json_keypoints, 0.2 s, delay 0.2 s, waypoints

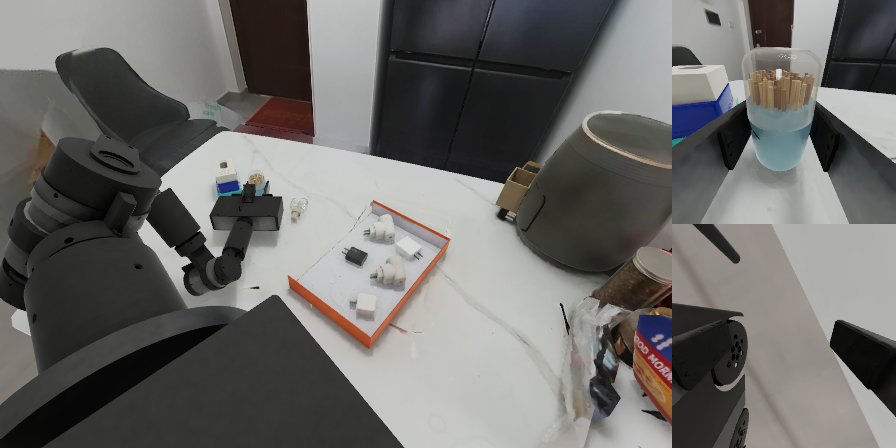R 259 -404 -429, 23 3 -97, 6 -100 -2, 86. L 401 714 56, 65 75 -12, 76 -65 -1, 44. Base. Head 50 46. Camera 123 60 607, 45 53 -72, 76 -65 0
{"right": {"points": [231.0, -408.1, -312.6, 255.5, -351.5, -428.4, 261.8, -457.3, -430.3]}, "left": {"points": [323.2, 623.9, 70.1, 425.0, 693.5, 55.8, 376.6, 735.1, 56.2]}, "base": [0.0, 0.0, 0.000], "head": [0.872, 0.802]}

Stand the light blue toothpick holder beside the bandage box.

{"right": {"points": [231.9, -407.5, -312.0, 256.6, -351.6, -428.1, 262.9, -457.4, -429.4]}, "left": {"points": [322.8, 623.2, 70.0, 420.7, 696.1, 55.7, 380.0, 731.1, 56.1]}, "head": [0.869, 0.802]}
